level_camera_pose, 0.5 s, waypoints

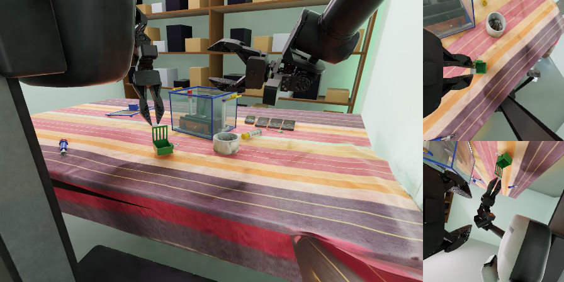R -9 32 650, -93 -9 35, -3 -94 -33, 79. L -192 215 700, 16 94 -31, -90 0 -44, 17. Camera 321, 0 38 93, 100 0 0
R498508413407491535497406467079 L452554425516594469410500456017

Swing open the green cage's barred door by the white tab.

R498508413407491535497405468046 L452555425516594469410501456003
